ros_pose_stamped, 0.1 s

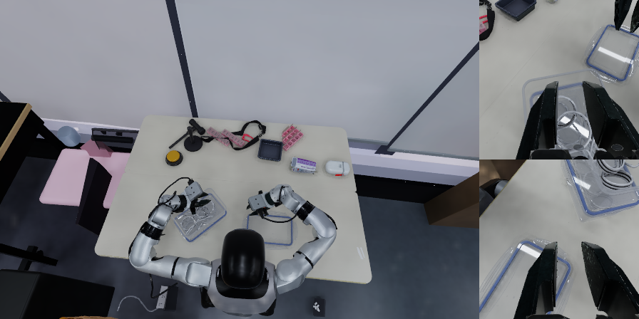R 249 -16 159, -24 65 -72, 89 45 11, 23. L 276 153 202, 39 -72 -58, -87 -50 2, 23. Camera -98 10 1175, 49 3 -87, 6 -100 1
right_pose: {position: {x: 0.2494, y: -0.0157, z: 0.1594}, orientation: {x: -0.468, y: -0.800, z: -0.240, w: 0.288}}
right_gripper: {position: 0.0229}
left_pose: {position: {x: 0.2763, y: 0.1533, z: 0.2021}, orientation: {x: 0.770, y: -0.441, z: 0.393, w: 0.240}}
left_gripper: {position: 0.0233}

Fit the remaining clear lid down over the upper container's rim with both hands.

right_pose: {position: {x: 0.2357, y: -0.0313, z: 0.1580}, orientation: {x: -0.467, y: -0.789, z: -0.278, w: 0.287}}
right_gripper: {position: 0.0280}
left_pose: {position: {x: 0.2747, y: 0.1272, z: 0.1893}, orientation: {x: 0.767, y: -0.447, z: 0.375, w: 0.268}}
left_gripper: {position: 0.0240}
